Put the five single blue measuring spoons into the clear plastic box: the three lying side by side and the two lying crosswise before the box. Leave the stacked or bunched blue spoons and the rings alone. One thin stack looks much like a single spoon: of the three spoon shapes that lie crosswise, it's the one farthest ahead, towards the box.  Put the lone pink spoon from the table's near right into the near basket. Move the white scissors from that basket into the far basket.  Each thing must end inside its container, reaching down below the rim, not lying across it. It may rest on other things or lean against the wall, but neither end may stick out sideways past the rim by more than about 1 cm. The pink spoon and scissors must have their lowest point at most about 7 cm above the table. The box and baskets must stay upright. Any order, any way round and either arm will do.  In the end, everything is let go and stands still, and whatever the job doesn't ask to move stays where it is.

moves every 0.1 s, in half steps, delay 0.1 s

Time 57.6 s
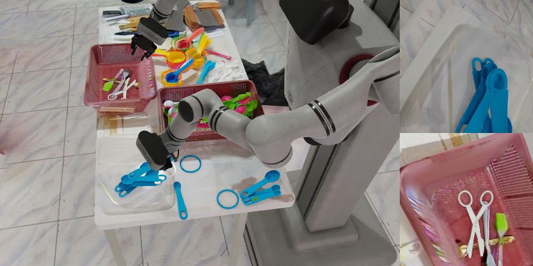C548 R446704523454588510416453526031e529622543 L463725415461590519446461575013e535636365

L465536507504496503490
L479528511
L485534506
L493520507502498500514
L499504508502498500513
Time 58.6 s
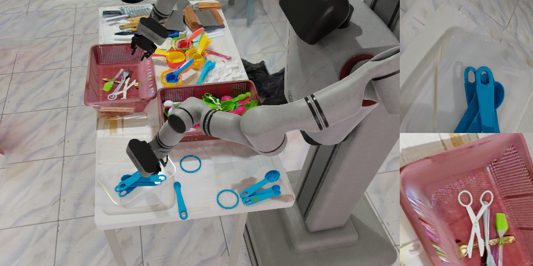C548 R446704523454588510416453526031e529622543 L459726417459589521446458573024e535637369

L536442479
L543444476498500500539
L547448476498500500539
L528474480496500501525
L505494489498500500507
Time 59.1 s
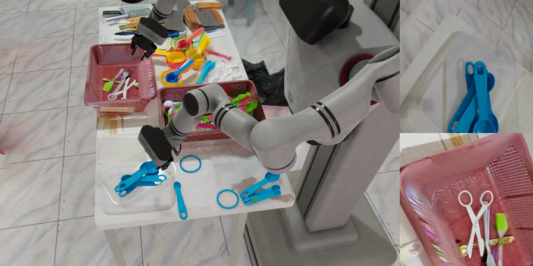C548 R446704523454588510416453526031e529622543 L469713414459589520446459573062e536632357

L501502496
hold
hold
hold
hold
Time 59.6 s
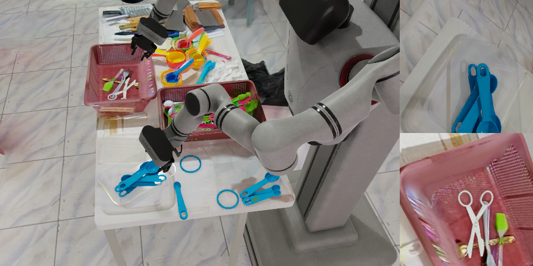C548 R446704523454588510416453526031e531622545 L469713413459589520445459573062e536632356

R509504507498504498500e505498505
R532518526491516495500e518494516
R565534554482532488500e536488532
R601546580478550483500e554482543
R627548592473564481500e569474548
R650544598471574478500e579462548
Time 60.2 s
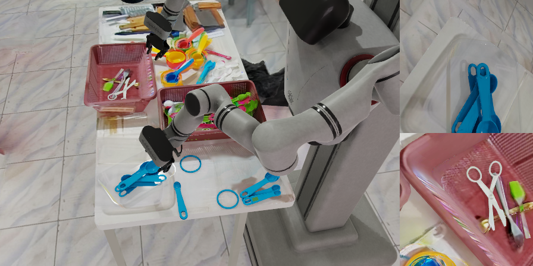C548 R469714539470595507431473568031e542617551 L469713413459589520446459573062e536632356

R666536597471586478500e584452544
R673524591475592479500e587444535
R676512582479594479500e584438525
R669500571483594480500e574434515
R655490559488588483500e563432506
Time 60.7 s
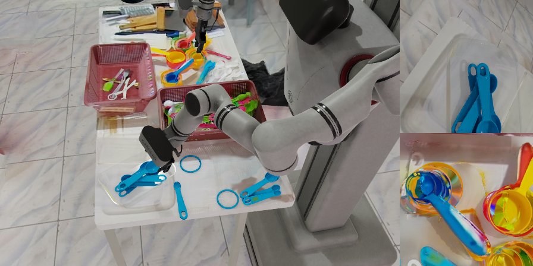C548 R509719558490599502499498600031e559605559 L469713413459589520446459573062e536632356

R633484547492580485500e552438497
R608482538496568488500e537448493
R578484526499552492500e525460493
R548490516499530494500e513476494
R519496508500510498500e504490498
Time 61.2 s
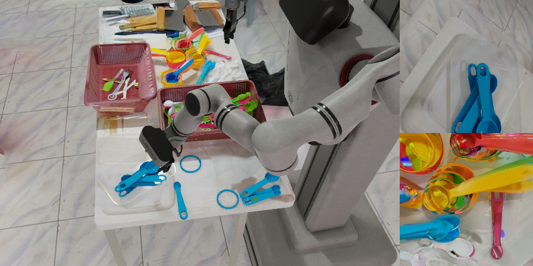C548 R534715566500600500551500586031e569594558 L469713413459589520446459573062e536632356

R502498504
hold
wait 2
R491526509
R482552516
R475566511
